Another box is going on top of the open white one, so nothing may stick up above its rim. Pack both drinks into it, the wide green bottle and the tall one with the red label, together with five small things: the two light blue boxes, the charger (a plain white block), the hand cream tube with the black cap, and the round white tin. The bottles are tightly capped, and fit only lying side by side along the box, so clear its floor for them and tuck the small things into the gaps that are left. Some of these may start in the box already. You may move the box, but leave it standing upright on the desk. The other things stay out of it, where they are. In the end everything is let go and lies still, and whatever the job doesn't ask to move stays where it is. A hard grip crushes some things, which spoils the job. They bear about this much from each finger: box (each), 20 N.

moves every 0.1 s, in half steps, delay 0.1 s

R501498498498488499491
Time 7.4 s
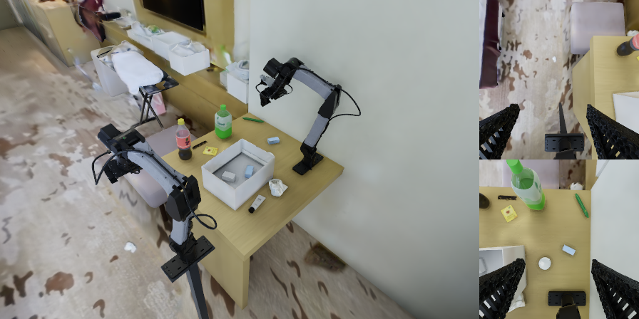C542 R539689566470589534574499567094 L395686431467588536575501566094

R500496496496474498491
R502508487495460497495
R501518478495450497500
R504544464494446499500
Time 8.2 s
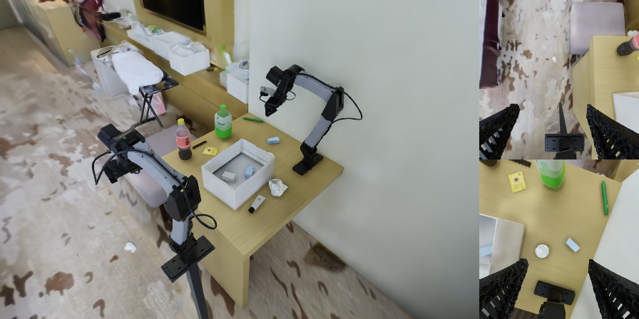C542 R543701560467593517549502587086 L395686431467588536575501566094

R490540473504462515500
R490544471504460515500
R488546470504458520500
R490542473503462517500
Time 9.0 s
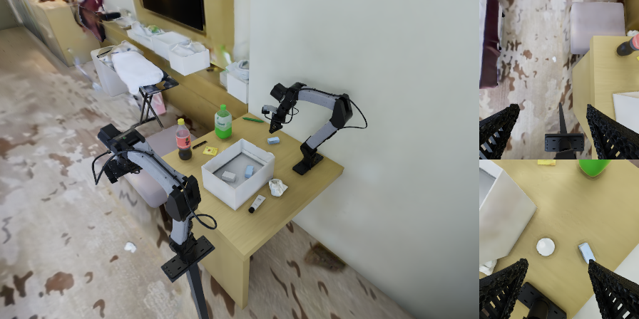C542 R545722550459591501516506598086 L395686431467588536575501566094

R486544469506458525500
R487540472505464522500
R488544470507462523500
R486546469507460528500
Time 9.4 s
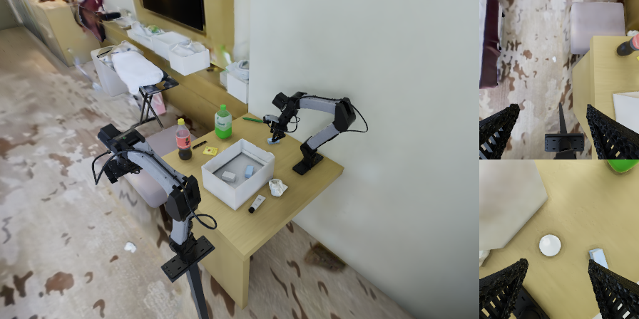C542 R546732545455589494500506600086 L395686431467588536575501566094

R488542470506464525500
R483538474504468524500
R475530482507472523500
R477530483505476522500
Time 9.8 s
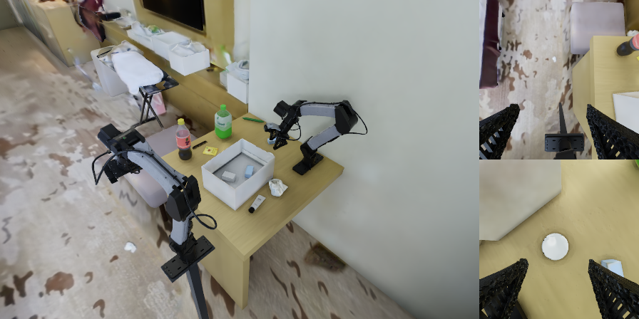C542 R547742541451587488485505599086 L395686431467588536575501566094

R478524485504480520500
R478512490505484518500
R477508492503488517500
R480508491502490514500
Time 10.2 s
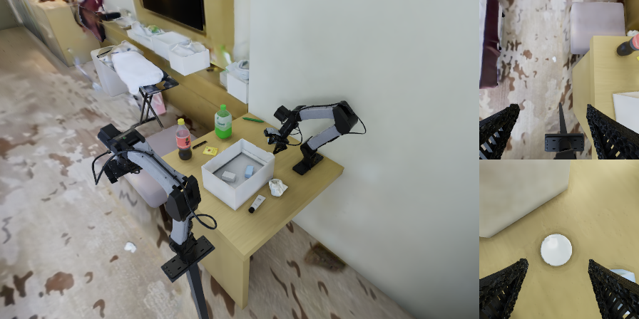C542 R546748539448585486478503598086 L395686431467588536575501566094

R483510490499490511500
R483510490500492509500
R483510490498492508500
R485512489498492508500
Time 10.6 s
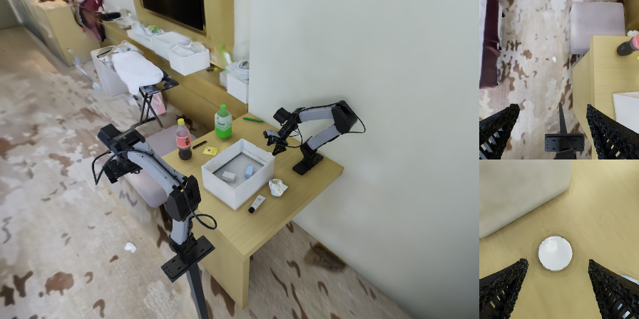C542 R545750539447584486476501597086 L395686431467588536575501566094

R487508490497494507500
R487502490497494507500
R489498490497496507500
R492496489497496507500
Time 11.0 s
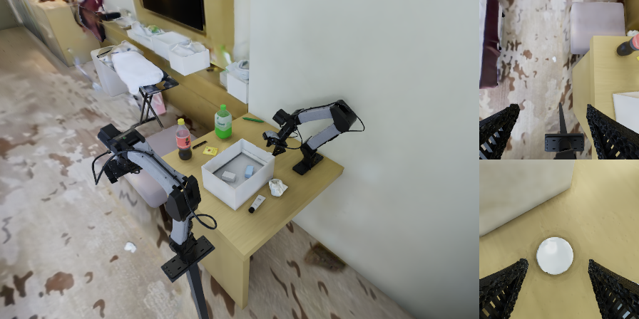C542 R544752539446583486475500597086 L395686431467588536575501566094

R493496488497496505500
R493496488497496505500
R494496490497496505500
R495496496
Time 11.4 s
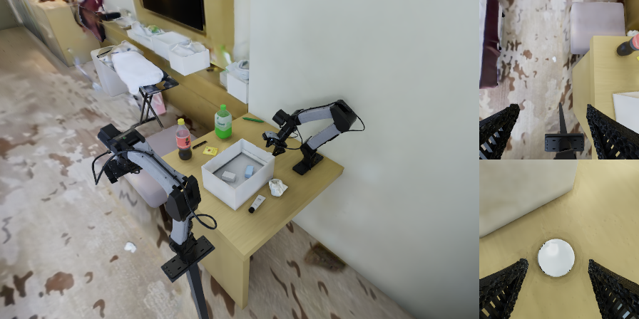C542 R544752538446583485473500596086 L395686431467588536575501566094

R496496498
hold
hold
hold
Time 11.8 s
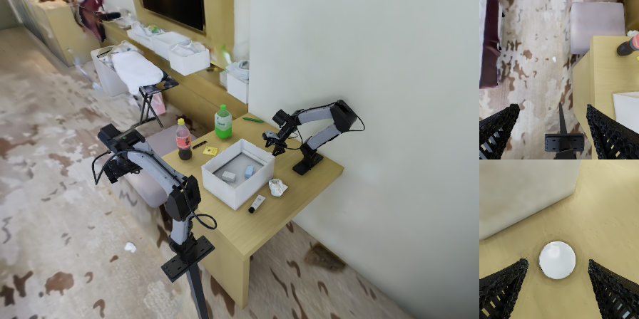C542 R543752538444582484473500596086 L395686431467588536575501566094

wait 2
R498514499
R495528497
R493536497
R489536499
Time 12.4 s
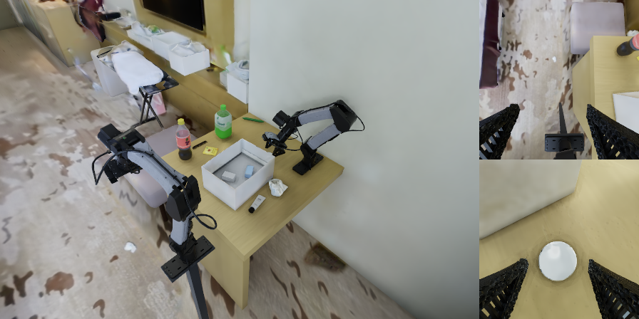C542 R543754537444581484472501596086 L395686431467588536575501566094

R488530503
R487528505
R488520506
R492512507
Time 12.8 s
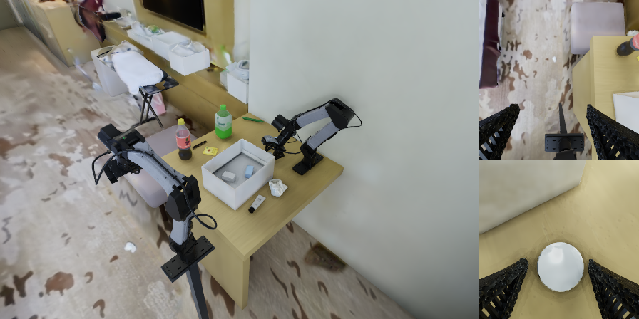C542 R542759536444581482472502596086 L395686431467588536575501566094

R494504508503504499491
R497504505502504496491
R500506504500504496490
R503508504500502496494
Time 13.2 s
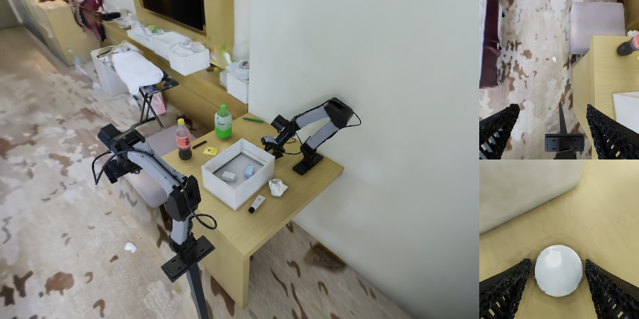C542 R541759536443581483472501596076 L395686431467588536575501566094

R502506505502502496491
R502504505502502496494
R502502505504502497489
R501502503501502498492
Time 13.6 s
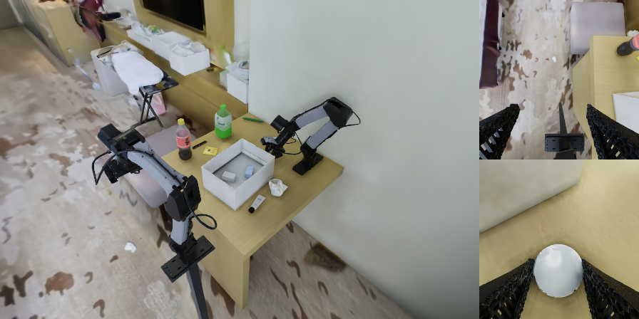C542 R541760537444581483473502596065 L395686431467588536575501566094

R499500502501500498495
R499500502501500498495
R505482503501500498495
R511466505501500498505
R517444506
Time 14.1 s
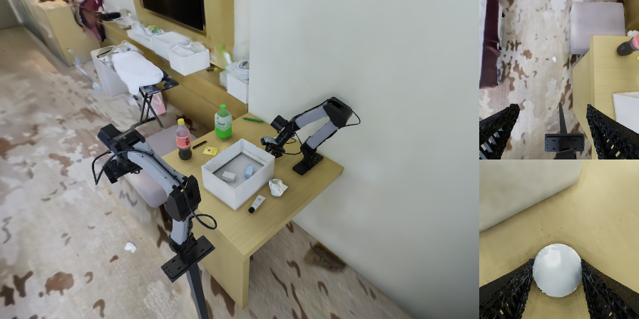C542 R541760537445582484474502596063 L395686431467588536575501566094

R522426506
R525428503
R529440494497494496500
R527464484494492495500
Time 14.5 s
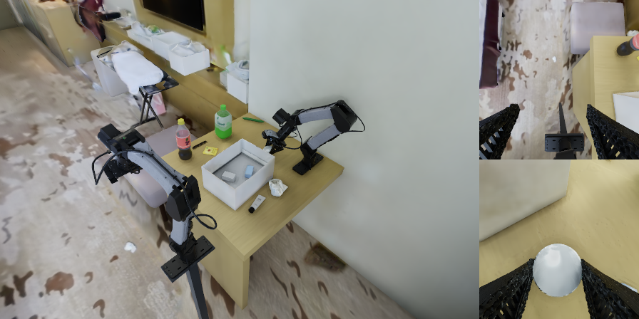C542 R542750540443581488476498597063 L395686431467588536575501566094

R520480481493492497500
R513486482494492499500
R507484486495492502500
R503482488496494505500
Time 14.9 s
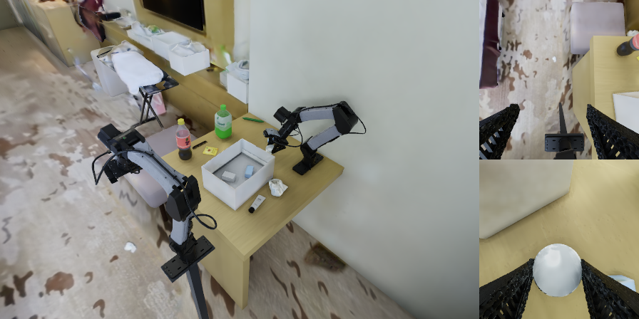C542 R545748539446583486476500597063 L395686431467588536575501566094

R501482489497494505500
R498484490497494505500
R497488492497494505500
R498494495
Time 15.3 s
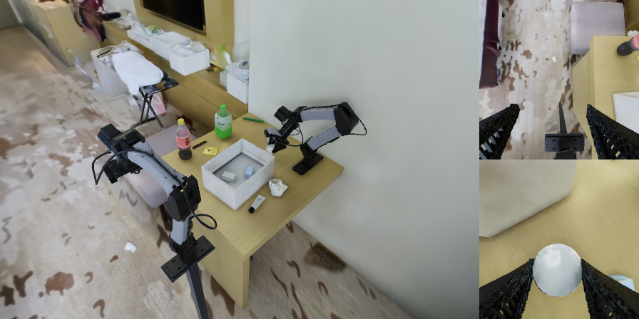C542 R545747538445582485474501597063 L395686431467588536575501566094

hold
hold
hold
hold
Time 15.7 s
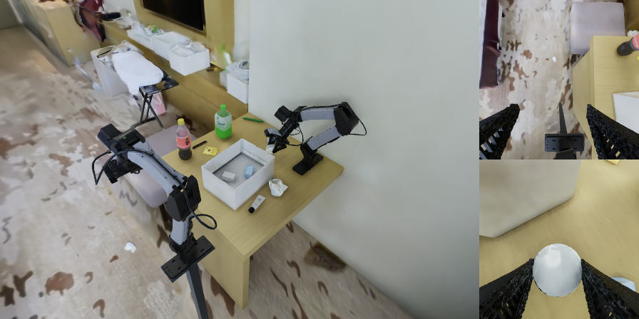C542 R545746538445582483472502596063 L395686431467588536575501566094

hold
R499476502501498498500
R500452500502494496500
R496416494504486495500
R497398483503480493500
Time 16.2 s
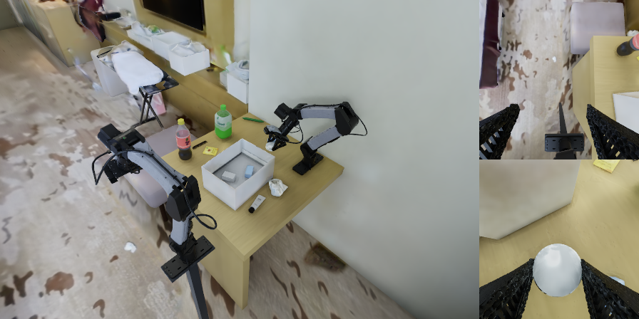C542 R544740538444581483471499596063 L395686431467588536575501566094

R497394465500476487500
R495400449498472481500
R490412433498472477500
R485422429500474476500
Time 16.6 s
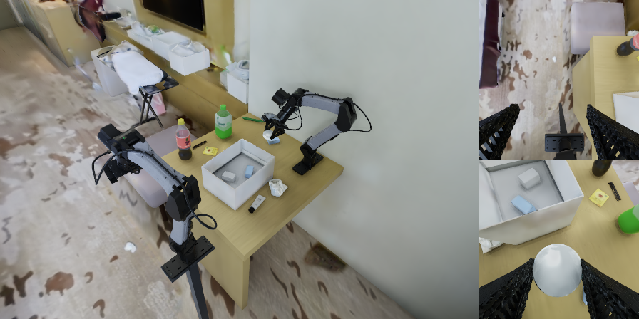C542 R539718534444580478457495590063 L395686431467588536575501566094

R481438432500480476500
R478452439501486478500
R485476457501496478500
R490492475502502481500
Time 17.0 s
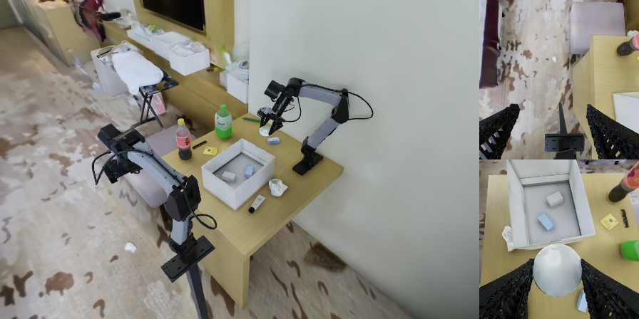C542 R533704521452582468440496580063 L395686431467588536575501566094

R489498481503504484500
R483496479504502486500
R471490464505496489500
R460486453505492489500
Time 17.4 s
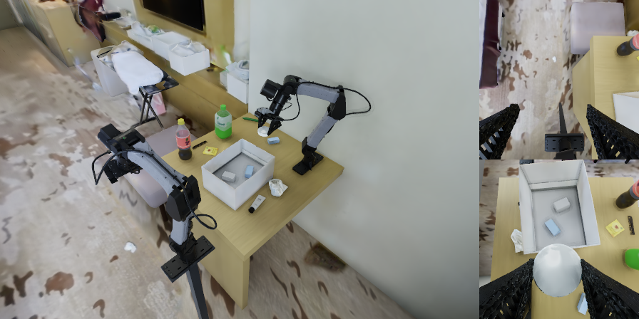C542 R531700516457584466436499577063 L395686431467588536575501566094

R459488452505492489500
R455496450505492489500
R454504447505490489500
R450508441506486492500
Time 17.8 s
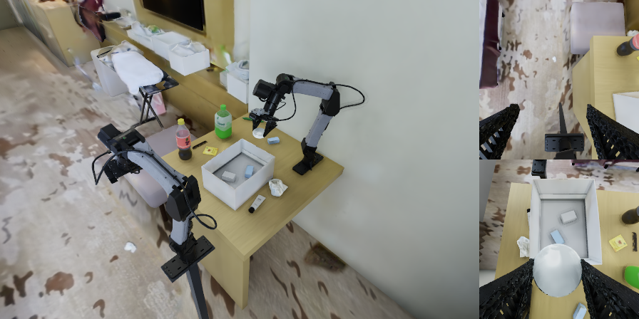C542 R524696506462584461428500569063 L395686431467588536575501566094

R448518438505484494500
R446528437505484494500
R443532438504482495500
R437538437503482499500
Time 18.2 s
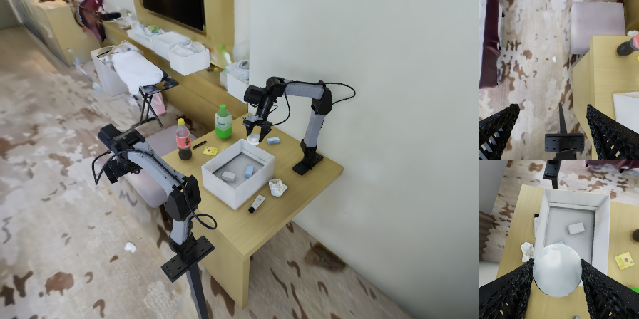C542 R518697495471586457420503560063 L395686431467588536575501566094

R436544434501478503500
R435546432499476506500
R432548428496472509500
R431548425494472513500
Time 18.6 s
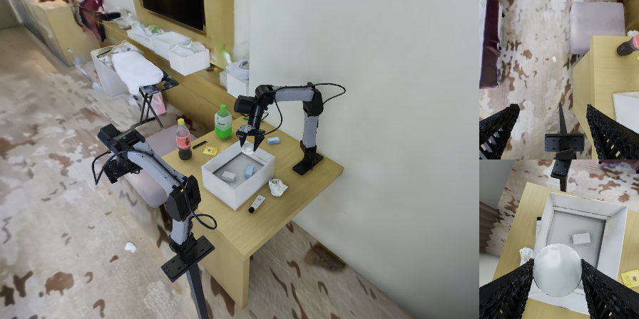C542 R511704485479587455414506551063 L395686431467588536575501566094

R434550425494472513500
R436548425494472513500
R440544430492474512500
R447540439492476512500
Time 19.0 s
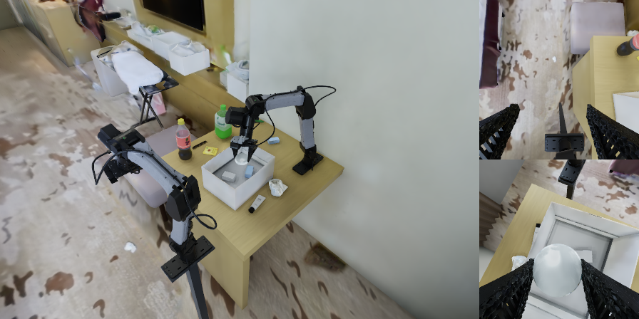C542 R504711476484585450408505539063 L395686431467588536575501566094

R456534448493480510500
R461528455495484511500
R466526460496486509500
R471524464497488507500
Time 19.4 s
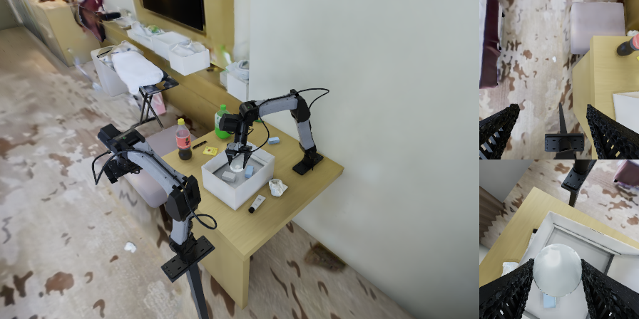C542 R499715470486584447405504530063 L395686431467588536575501566094

R473524467497490507500
R475526468497490505500
R477526469497492505500
R477528469496492505500
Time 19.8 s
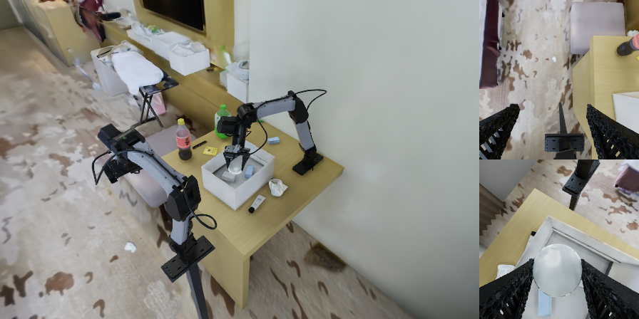C542 R497717468487583445404503527063 L395686431467588536575501566094

R478528472496492503500
R481524475498494504500
R483520479498494504500
R486518482
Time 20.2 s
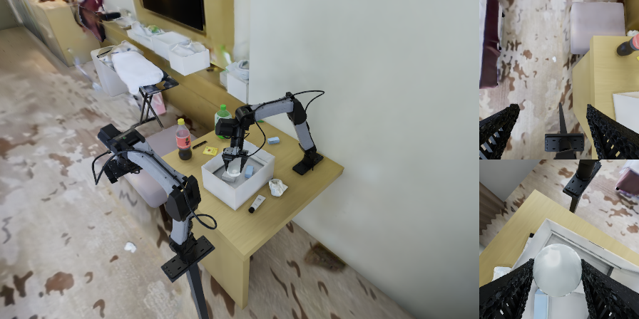C542 R496718466488582444403502525063 L395686431467588536575501566094

R486516482
R486516482
R486518482
R489518486
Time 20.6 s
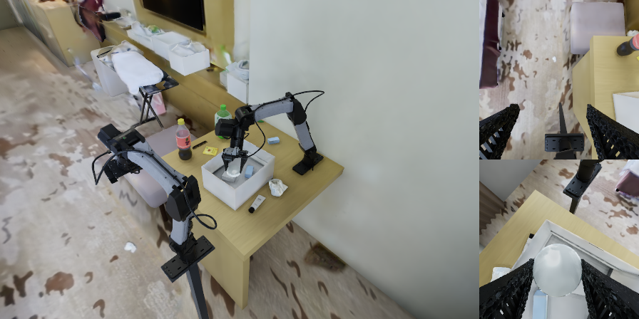C542 R495718465488582444403502523063 L395686431467588536575501566094

R493512492
R495504497
hold
hold
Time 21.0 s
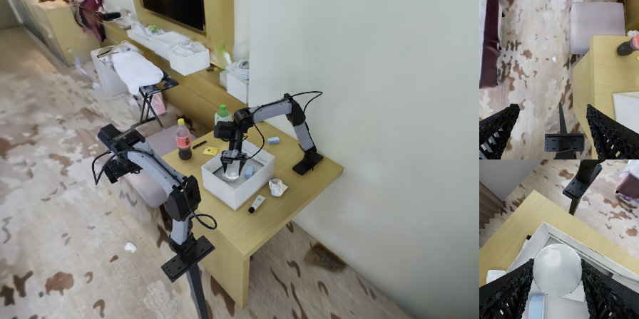C542 R494720464488582443403501522063 L395686431467588536575501566094

hold
hold
R503526499
R501550498
R504580497
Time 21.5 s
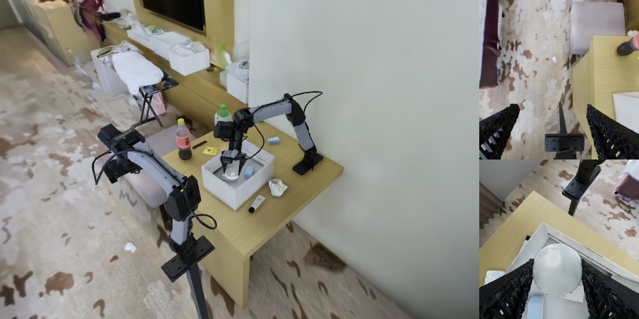C542 R493721464487581443403500522063 L395686431467588536575501566094

R504594497
R498572495
R493570492499502502500
R490576493
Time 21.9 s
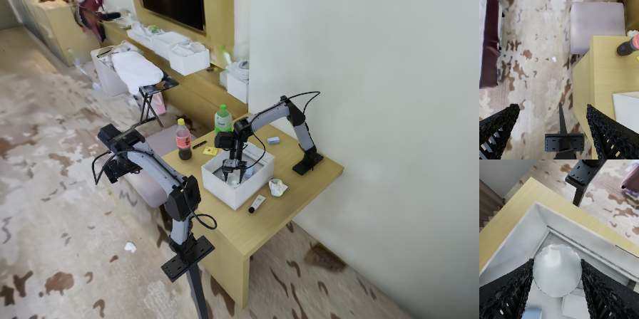C542 R494734464489582444402502522063 L395686431467588536575501566094

R497564496
R499558497
R499544497
R501540498
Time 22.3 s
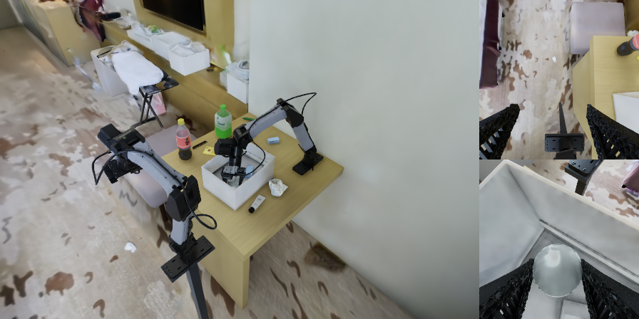C542 R494742463489582444402502522063 L395686431467588536575501566094

R504542500
R506536501
R506528501501504494500
R508522502501504494500
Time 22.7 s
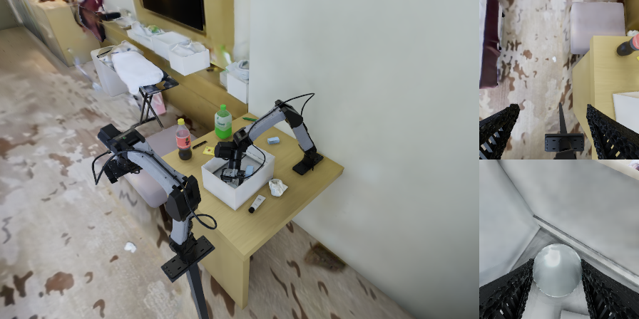C542 R492747462487581443402500522063 L395686431467588536575501566094

R510522502501504494500
R511520501501504494500
R513520502501504494500
R513520502502504492514
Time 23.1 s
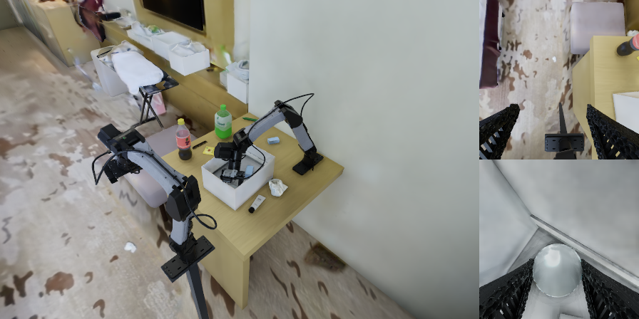C542 R492747462487581443402499521063 L395686431467588536575501566094

R514518504502504492509
R514518504502504492505
R514516504502504492500
R511492505502504492500
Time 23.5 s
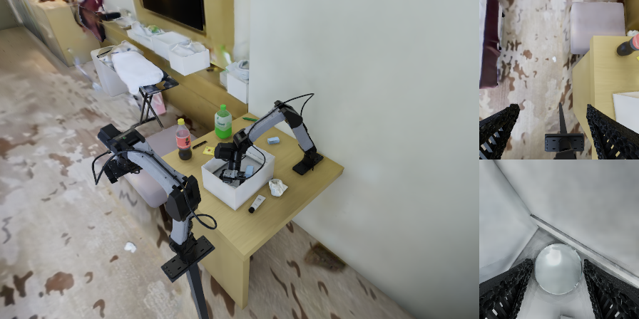C542 R492748462487581443402499521073 L395686431467588536575501566094

R507462503502504492500
R505432503503512488500
R505404503505520485500
R507402503508524484500
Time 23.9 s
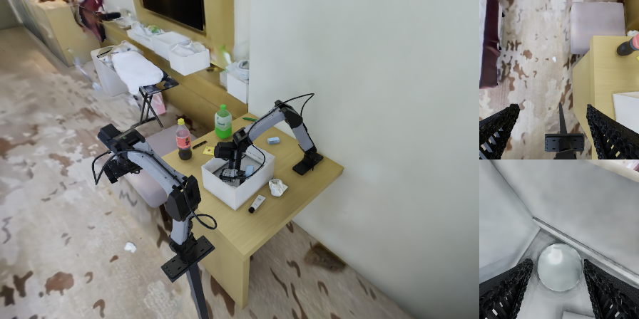C542 R492745462488582443403503524073 L395686431467588536575501566094

R517400515510530478500
R523398526515536474500
R525410532516534476500
R533414547517538477500
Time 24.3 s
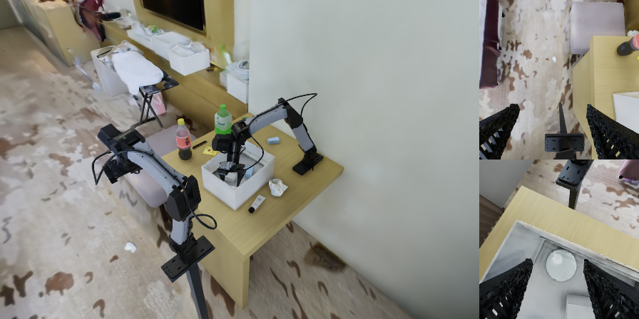C542 R491732460488583445407510535073 L395686431467588536575501566094

R547422560519542474500
R544432556517534479500
R546418566515536483514 L519504511498504499489
R548412576516540485514 L538510522494510499489
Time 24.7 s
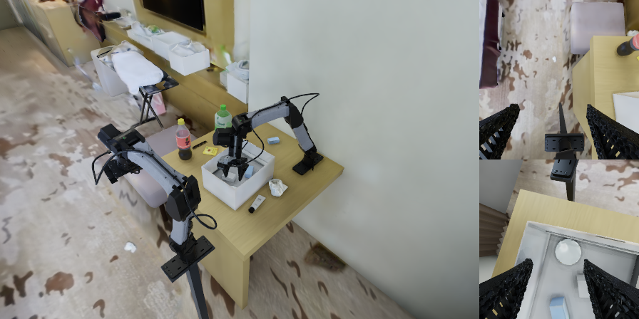C542 R495726464492587451415520550076 L395686431467588536575501566092

R544420572514534489507 L539510521494510499493
R542422575515536492500 L551514522494510499500
R541428577515536492500 L560514522491510500500
R545430579516536490500 L576514531491514500500
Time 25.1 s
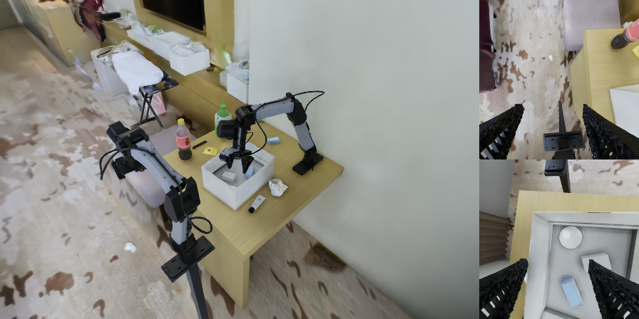C542 R500719470492589456425524562086 L402688437472589536581502559083

R546432579516538490500 L577514530490512502500
R546434579515538492500 L575516524488510501500
R547436578515538492500 L574518522487508500500
R541444564513528495500 L548512507491502500500
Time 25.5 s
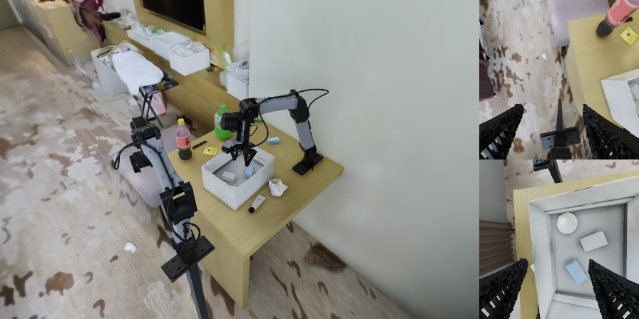C542 R504714477491591460438526574086 L415690445477590536588504547083

R542452562514530493500 L548516507489502499500
R543456564514530493500 L553522514485504499500
R546454571515536492500 L570528524483512499500
R541456564513528495500 L548524516485506499500
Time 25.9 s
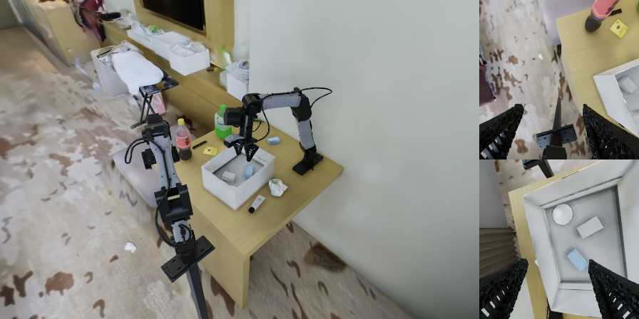C542 R507711482491593464449527582086 L425692450480591535592505540083

R546462562514530493500 L542520513487504500500
R548470562517530492500 L548518516488506501500
R552472569518536491500 L567520527487514500500
R546476562515528492500 L546514520488508501500
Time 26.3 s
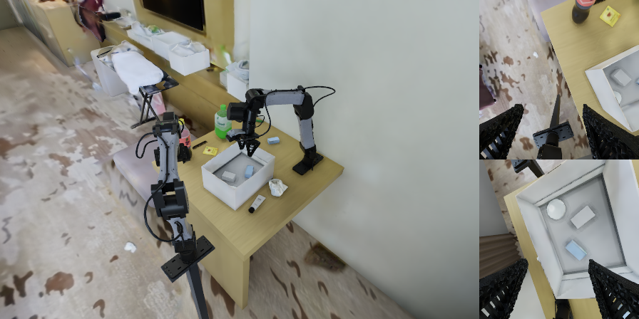C542 R510708487489594467460526588086 L435695455484593532595506532083

R548478562515530492500 L543510521490506502500
R548482562518532491500 L548504525493508501500
R552484569518536491500 L564506533493514501500
R547480560517530492500 L545504521495510502500
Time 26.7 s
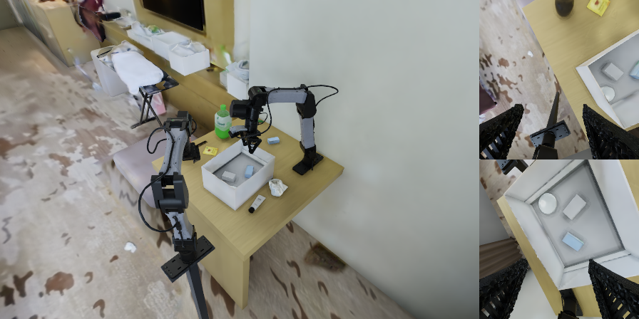C542 R513707492489595472473525593086 L444699461487595529597506523083

R547482560517530492500 L544506523493510501500
R549484561517532492500 L551504528495510502500
R552488567518536491500 L568508539495516502500
R547486560516530494500 L548508525495512502500
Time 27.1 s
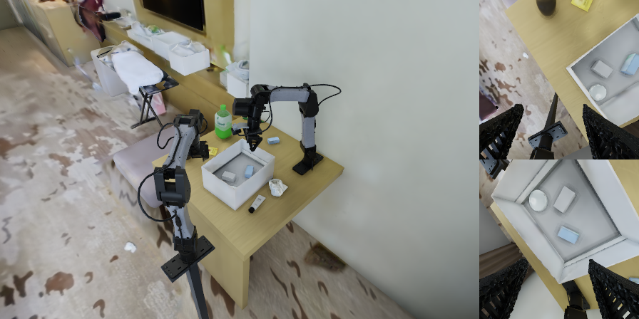C542 R516708497490596475486523596086 L453701466490596527599506514083

R546486557516530494500 L545506526496510500500
R548488558516532494500 L551502533496512498500
R550492563519536493500 L571504542496518498500
R544488556518530495500 L557508529495514497500
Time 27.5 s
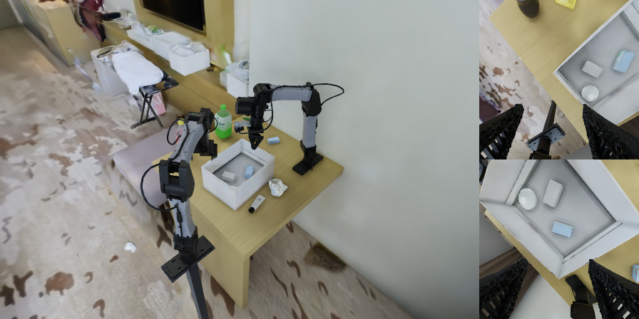C542 R519708501490597479500521598086 L462703472492596526600506506083

R542488555517530497500 L557512525495514497500
R545490559518532495500 L560508528495516496500
R549492565518536495500 L577508539495522496500
R542488555517530497500 L561510526493518497500
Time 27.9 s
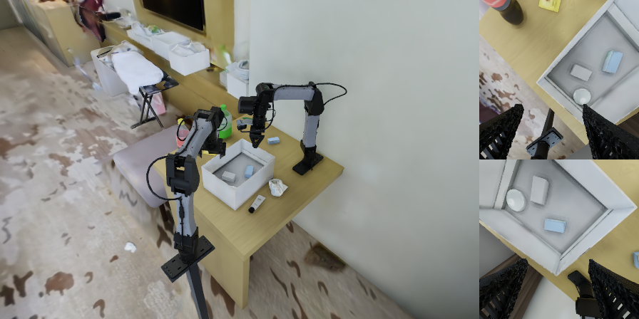C542 R522709505490598483513518597086 L471705478495597525600506498083

R542488555517530497500 L556522522490520498500
R544490556519532498500 L555530519487522498500
R547494564520538496500 L567536527486528498500
R547492564519538498500 L559560519478530499500
